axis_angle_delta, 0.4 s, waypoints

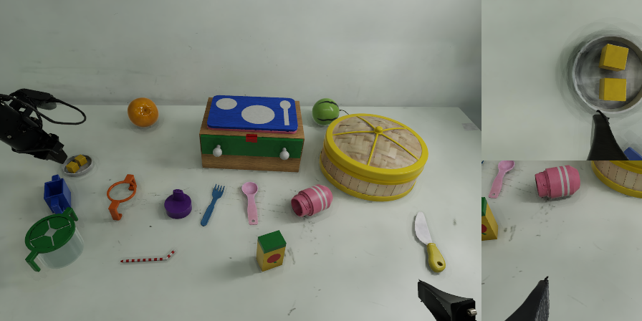R 185 -251 169, 80 20 -57, 23 -97 -1, 100. L 521 412 72, 37 -15 -92, -35 -94 1, 35. Camera 12 19 520, 74 -1 -67, -1 -100 1

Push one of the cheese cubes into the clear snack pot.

right position: -0.1 0.0 0.0; rotation: 0.09 0.21 0.97 0.8
left position: 2.2 -0.8 -5.2; rotation: 0.35 -0.01 -0.94 1.5; gripper: 3.4
